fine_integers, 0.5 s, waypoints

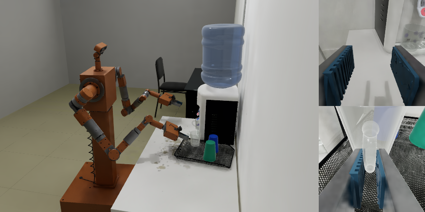R 637 -209 79, 90 7 -43, 7 -100 0, 10. L 572 243 151, 93 -24 -27, -25 -97 0, 37. Base. Camera 641 -1914 922, -10 93 -34, 99 11 0
63674,-20879,7873,-26174,-935,-16541,966,57162,24348,15104,23646,-2989,18007,3652,0,0,0

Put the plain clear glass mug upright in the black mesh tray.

63926,-20938,6950,-26156,-943,-16547,0,57166,24354,15112,23662,-3011,17992,3543,-1,-2,3
